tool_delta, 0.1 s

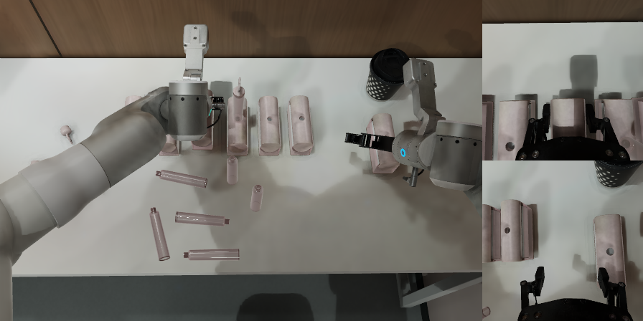R 258 766 398, -16 84 51, 98 21 -3, 70. L -67 801 505, 1 82 57, 100 -1 -1, 46. Camera 872, 1 91 42, 100 -2 0

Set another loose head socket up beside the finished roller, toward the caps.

R505520499493497494501 L491500509501500500455
